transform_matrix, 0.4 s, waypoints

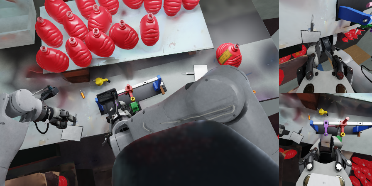R 401 63 186, 67 7 -74, 12 -99 1, 30. L 417 266 128, -14 -42 -90, -3 -90 43, 29. Camera 163 35 1042, 31 -8 -95, -26 -97 0
right matrix: 0.732 0.123 0.670 0.401 0.100 -0.992 0.073 0.063 0.674 0.013 -0.738 0.186; gripper: 0.030
left matrix: 0.990 -0.027 -0.138 0.417 -0.083 -0.905 -0.418 0.266 -0.114 0.426 -0.898 0.128; gripper: 0.029

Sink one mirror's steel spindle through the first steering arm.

right matrix: 0.733 0.122 0.669 0.401 0.099 -0.992 0.073 0.063 0.673 0.012 -0.739 0.186
left matrix: 0.923 -0.303 -0.237 0.446 -0.308 -0.951 0.018 0.270 -0.231 0.056 -0.971 0.060; gripper: 0.028
